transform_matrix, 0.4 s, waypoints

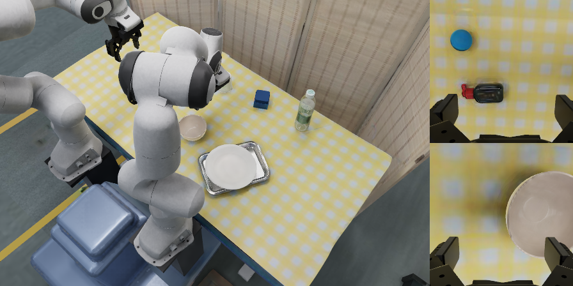R 434 -24 128, -19 0 -98, -98 0 19, 76. L 325 251 312, 0 -2 -100, -100 -2 0, 85. Camera -200 -613 1207, 41 34 -85, 64 -77 0
right matrix: 0.004 -0.981 -0.193 0.434 -1.000 -0.004 -0.004 -0.024 0.004 0.193 -0.981 0.128; gripper: 0.076
left matrix: 0.022 -1.000 -0.004 0.325 -1.000 -0.022 -0.018 0.251 0.017 0.005 -1.000 0.312; gripper: 0.085

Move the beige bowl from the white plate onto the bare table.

right matrix: 0.020 -0.977 -0.215 0.428 -1.000 -0.019 -0.008 -0.031 0.003 0.215 -0.977 0.139; gripper: 0.085
